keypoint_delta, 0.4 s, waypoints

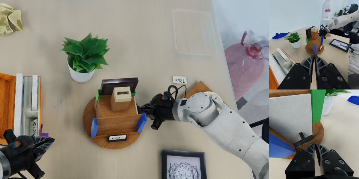R 243 1139 524, -67 70 25, 35 0 94, 0. L -56 939 319, 66 50 56, 65 0 -76, 0. Camera 1170, 17 87 47, 98 -19 0

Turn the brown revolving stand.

R498499503502502498502502499 L500500500499500499499500500
